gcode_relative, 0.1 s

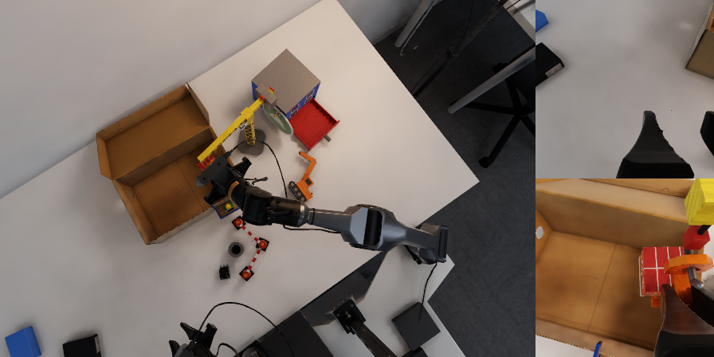R 480 83 205, 67 15 -73, 21 -98 0, 12. L 190 373 208, 71 33 -62, 40 -91 -2, 40. Camera 270 65 1088, 13 -9 -99, -56 -83 0

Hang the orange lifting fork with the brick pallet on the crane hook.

T1 G91 G1 X-0.5 Y0.6 Z-1.9 A0.0 B0.0 C0.0 S0.0
T2 G91 G1 X0.0 Y0.0 Z0.0 A0.0 B0.0 C0.0 S40.3
